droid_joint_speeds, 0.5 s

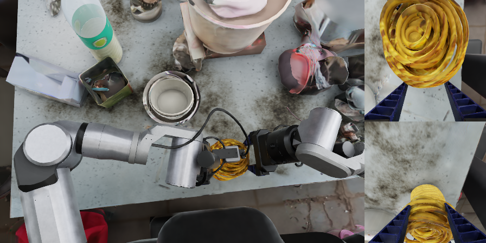R joints -29 -84 27 -135 89 -71 -126, 243 -197 94, -1 27 -96, -100 1 1, 63. L joints -95 36 -80 -117 81 66 73, 237 -72 89, -2 -30 -95, -100 -1 2, 68. Camera 193 10 914, 22 -2 -98, -10 -99 0

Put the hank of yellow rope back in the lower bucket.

[-0.98, 0.30, 0.21, 0.40, -0.33, -0.48, 0.24, 0.45, -0.14, 0.38, 0.32, 0.21, 0.57, 0.23, 0.57, 0.47]
